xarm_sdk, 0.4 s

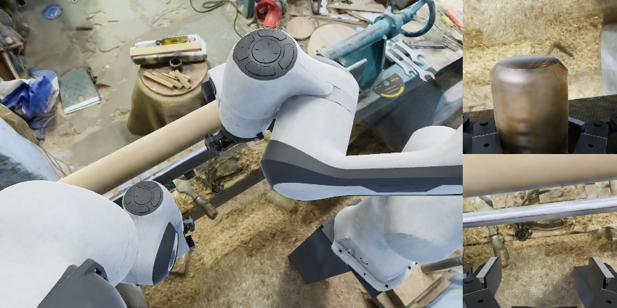R 290 -99 279, 20 -2 -98, -11 -99 0, 71. L 257 117 13, 0 1 -100, 13 99 0, 0. Camera 30 78 865, 37 -23 -90, -54 -84 -1
right.set_servo_cartesian([290.1, -98.7, 279.2, 179.9, -11.8, -6.6])
right.set_gripper_position(705)
left.set_servo_cartesian([257.3, 117.4, 13.3, 179.7, -0.3, 172.5])
left.set_gripper_position(3)

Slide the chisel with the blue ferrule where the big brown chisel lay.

right.set_servo_cartesian([290.0, -98.8, 279.1, 179.9, -11.8, -6.5])
left.set_servo_cartesian([256.8, 116.3, 17.0, 179.9, -0.1, 172.5])
left.set_gripper_position(0)
